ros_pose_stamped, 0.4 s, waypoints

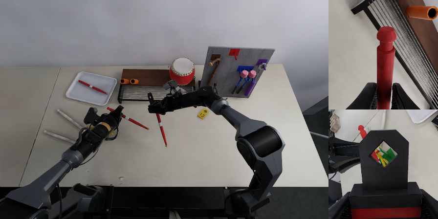R 341 61 200, -1 90 -43, 70 -30 -65, 56. L 322 223 159, 74 -16 -65, 47 -57 67, 12. Camera 0 0 850, 45 3 -89, 2 -100 -2
right_pose: {position: {x: 0.3415, y: 0.0614, z: 0.1996}, orientation: {x: -0.781, y: -0.323, z: -0.199, w: 0.497}}
right_gripper: {position: 0.0557}
left_pose: {position: {x: 0.3217, y: 0.2226, z: 0.1589}, orientation: {x: 0.822, y: 0.387, z: 0.331, w: 0.254}}
left_gripper: {position: 0.0120}

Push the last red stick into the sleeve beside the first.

right_gripper: {position: 0.0141}
left_pose: {position: {x: 0.2638, y: 0.1632, z: 0.1931}, orientation: {x: 0.822, y: 0.133, z: 0.415, w: 0.366}}
left_gripper: {position: 0.0000}
